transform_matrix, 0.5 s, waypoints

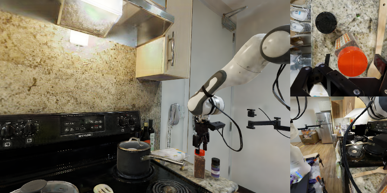R 434 -391 142, -2 0 -100, 35 94 -1, 83. Camera 342 505 439, 46 -89 1, -89 -46 4
matrix: -0.935 0.354 -0.025 0.434 0.354 0.935 0.001 -0.391 0.024 -0.008 -1.000 0.142; gripper: 0.083

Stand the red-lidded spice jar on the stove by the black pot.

matrix: -0.941 0.338 0.000 0.441 0.338 0.941 0.004 -0.395 0.001 0.004 -1.000 0.137
